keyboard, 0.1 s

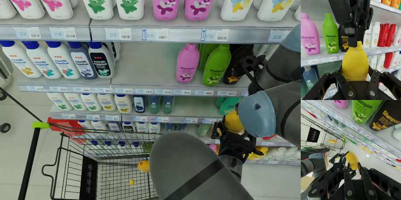R 300 567 292, -1 100 0, 88 1 48, 32. L 302 653 298, 37 16 91, 93 -2 -37, 79. Camera 656, -2 86 52, 100 2 0

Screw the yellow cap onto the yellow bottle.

R> x32 L> x40
